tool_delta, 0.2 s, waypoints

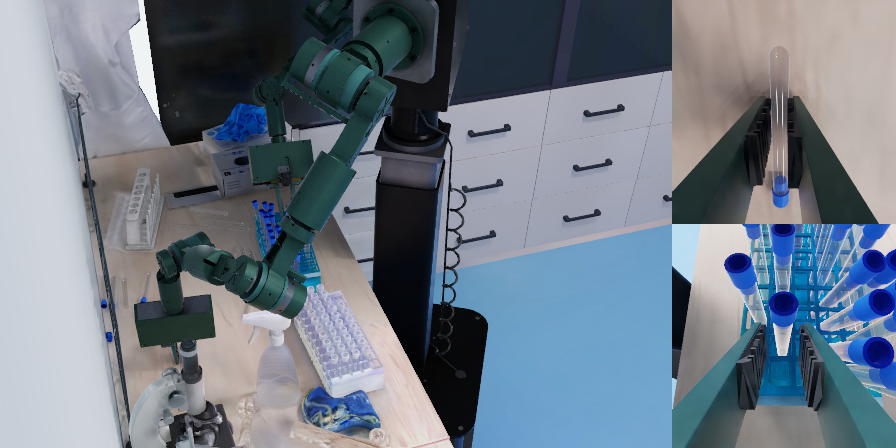R -115 1264 1707, 13 78 -61, -97 -2 -23, 23. L -322 1336 1300, -4 98 17, 98 0 20, 11. Base. Head 12 65. Camera 1352, 0 61 80, 100 0 0

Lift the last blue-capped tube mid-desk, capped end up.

R500500500500500500499 L500500500500500500492 B500500500 E500500
